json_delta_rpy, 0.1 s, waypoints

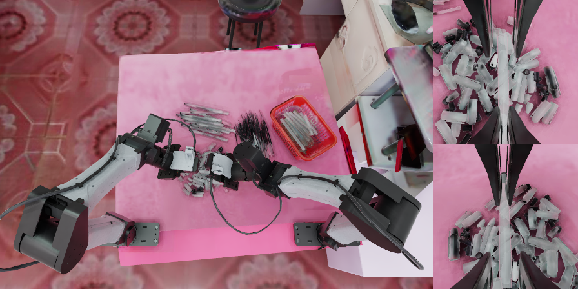R 183 51 64, 11 80 -59, 99 -13 1, 25. L 193 122 69, -8 -59 -80, -99 12 1, 8. Camera 0 40 862, 33 -1 -94, 0 -100 1

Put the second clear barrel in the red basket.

{"right": {"position": {"x": 0.4, "y": 4.2, "z": -0.7}, "rotation": {"roll": 0.2, "pitch": 1.0, "yaw": -0.4}}, "left": {"position": {"x": -0.4, "y": -0.8, "z": 0.2}, "rotation": {"roll": -0.1, "pitch": 0.1, "yaw": -0.2}, "grip": 0.00}}
